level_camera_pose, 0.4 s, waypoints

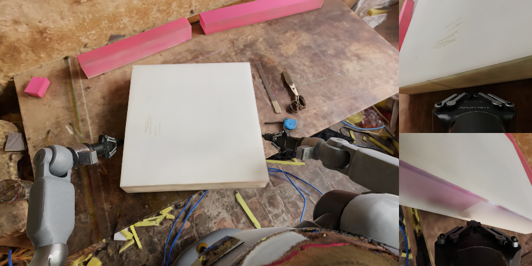R 253 914 449, -62 58 53, 5 -65 76, 0. L -300 912 426, 48 67 57, 9 61 -79, 0. Camera 946, 0 89 45, 100 0 0
R563728362438558553505435576000 L425728356548567557509561421000

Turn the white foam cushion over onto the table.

R556728362438558553505436577000 L432728356548566557509561422000
